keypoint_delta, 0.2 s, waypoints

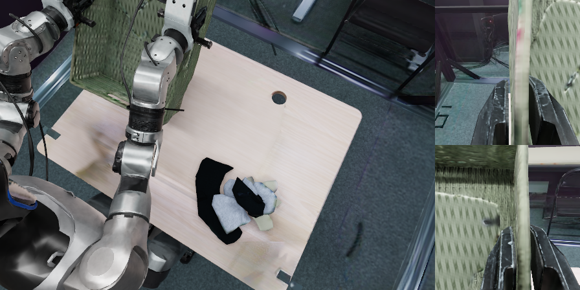R -36 448 458, 40 17 90, 91 5 -42, 10. L -287 468 529, 42 21 88, 90 5 -44, 11. Camera 762, 0 94 33, 100 0 0

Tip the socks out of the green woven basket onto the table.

R477502502502534490484533498 L478501499485530498504531488
